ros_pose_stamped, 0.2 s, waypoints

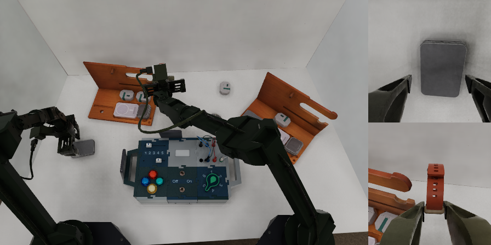R 557 75 153, 86 8 -51, 10 -99 3, 23. L 342 406 40, -8 -2 -100, 98 17 -8, 67. Camera -3 -1 871, 46 0 -89, -3 -100 -2
right_pose: {position: {x: 0.5574, y: 0.0752, z: 0.1530}, orientation: {x: -0.867, y: -0.051, z: -0.495, w: 0.014}}
right_gripper: {position: 0.0230}
left_pose: {position: {x: 0.3418, y: 0.4062, z: 0.0402}, orientation: {x: -0.644, y: -0.764, z: 0.034, w: 0.025}}
left_gripper: {position: 0.0674}

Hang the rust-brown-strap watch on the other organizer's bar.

right_pose: {position: {x: 0.5563, y: 0.0832, z: 0.1619}, orientation: {x: -0.862, y: -0.054, z: -0.504, w: 0.019}}
right_gripper: {position: 0.0099}
left_pose: {position: {x: 0.3418, y: 0.4062, z: 0.0403}, orientation: {x: -0.644, y: -0.764, z: 0.034, w: 0.024}}
left_gripper: {position: 0.0682}
